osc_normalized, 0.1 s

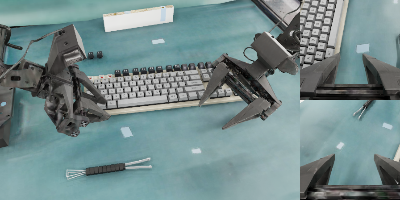R -144 -36 69, -32 85 -41, 88 43 20, 61. L -79 180 68, 4 -75 -66, -100 -5 -1, 33. Camera -447 179 487, 65 -17 -74, -24 -97 1

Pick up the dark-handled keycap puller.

[0.000, 0.000, 0.000, 0.000, 0.000, 0.000, -1.00, -0.074, 0.055, -0.009, 0.028, 0.000, -0.038, -0.06]
